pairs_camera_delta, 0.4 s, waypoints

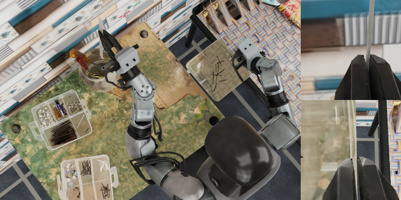R 300 -157 1271, -44 -37 82, 77 -62 14, 2. L -117 -165 894, -57 -82 -9, 79 -57 20, 2. Camera 1258, 1 -18 -98

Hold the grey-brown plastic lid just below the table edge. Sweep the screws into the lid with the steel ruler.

R: position x=-156 y=+27 z=-3 rotation rx=+0.3 ry=-1.4 rz=-10.7 grip=-2 | L: position x=+16 y=+21 z=+102 rotation rx=+3.3 ry=-7.8 rz=+1.9 grip=-2
